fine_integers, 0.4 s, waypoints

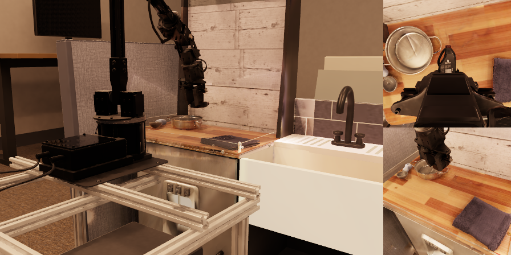R 306 44 89, 26 -2 -97, -19 -98 -3, 24. Camera -516 -560 203, 79 59 -18, 60 -80 0
30619,4428,8904,-30946,2997,-4132,2409

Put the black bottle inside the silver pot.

34477,10849,7636,-30000,11669,-3991,0
